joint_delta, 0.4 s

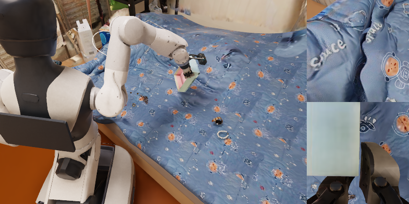R joints 56 -85 -136 -97 132 12 26, 385 -598 291, 23 -40 -89, -96 -24 -14, 2. L joints 113 -81 -89 -123 80 -2 -26, 451 242 189, 95 -13 -27, -13 -99 0, 126. Camera -482 -467 1012, 66 7 -75, 11 -99 0

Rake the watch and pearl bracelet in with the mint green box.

R328561741684651663576498
